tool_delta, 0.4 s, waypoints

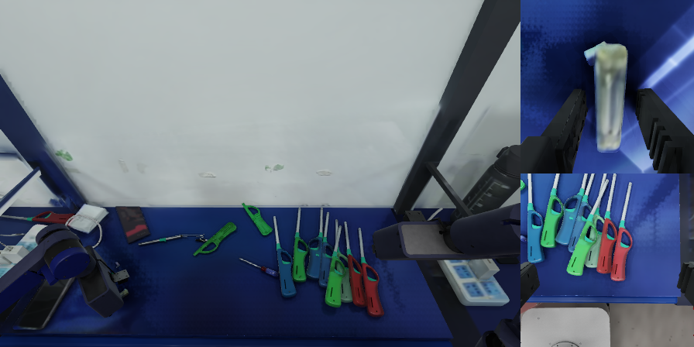R 258 418 249, 1 90 44, 100 0 0, 82. L -390 681 264, 0 100 0, 66 0 -75, 27. Base. Camera 693, -1 67 74, 100 1 0

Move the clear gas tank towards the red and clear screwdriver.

R500500500 L500500495500500500473 B500500500
